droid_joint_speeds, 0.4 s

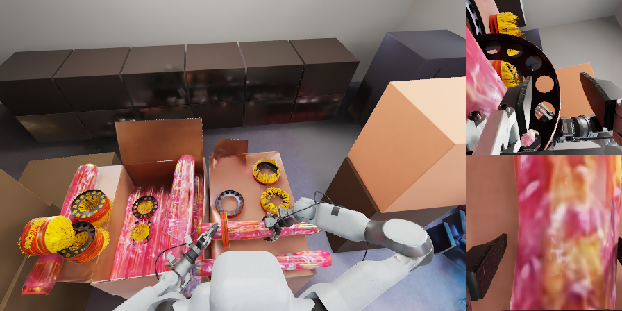R joints -109 -37 56 115 56 -9 -35, 386 -132 795, 8 47 -88, 99 9 13, 93. L joints 101 -24 -17 -133 -124 -10 25, 365 101 901, 77 -64 7, -10 -2 99, 43. Camera -52 35 1901, 65 -1 -76, -1 -100 1

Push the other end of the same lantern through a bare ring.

[0.36, 0.24, -0.12, 0.06, 0.01, -0.11, -0.24, 0.08, 1.08, 0.21, -1.81, 0.01, 0.09, 0.76, -0.05, 0.45]
